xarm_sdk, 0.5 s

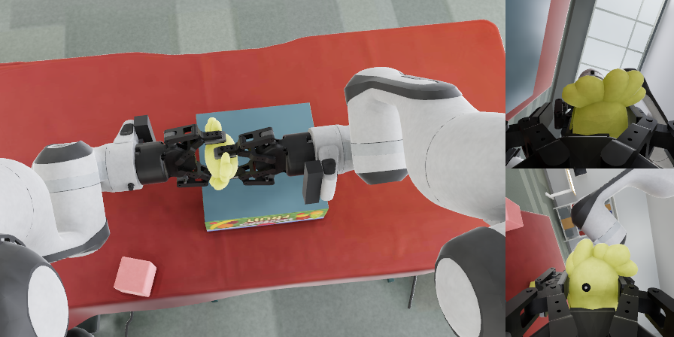R 480 38 226, -1 100 0, 26 0 97, 50. L 505 36 209, 0 -100 1, 28 1 96, 85. Camera 149 30 1001, 38 -5 -93, -13 -99 0
right.set_servo_cartesian([479.8, 38.3, 225.5, 89.9, -15.0, -179.4])
right.set_gripper_position(495)
left.set_servo_cartesian([505.2, 36.3, 209.4, 89.2, 16.1, 0.0])
left.set_gripper_position(847)

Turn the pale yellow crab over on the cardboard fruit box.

right.set_servo_cartesian([479.9, 35.8, 222.3, 90.4, -15.2, -179.7])
right.set_gripper_position(109)
left.set_servo_cartesian([507.9, 45.0, 210.6, 89.5, 15.4, 0.1])
left.set_gripper_position(849)
